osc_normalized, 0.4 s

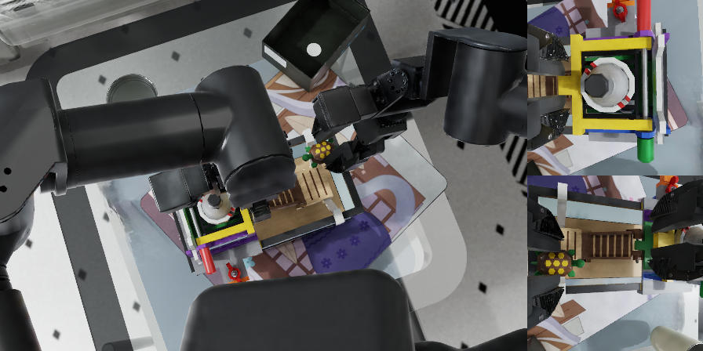R 344 -163 171, 0 46 -89, 100 1 0, 25. L 312 -31 184, 0 -1 -100, 100 -1 0, 22. Camera 130 16 1174, 20 -7 -98, -33 -94 0

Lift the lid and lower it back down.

[-0.156, 0.107, -0.137, 0.019, 0.007, -0.008, 1.00, -0.001, 0.033, 0.149, -0.402, 0.005, -0.002, 1.00]
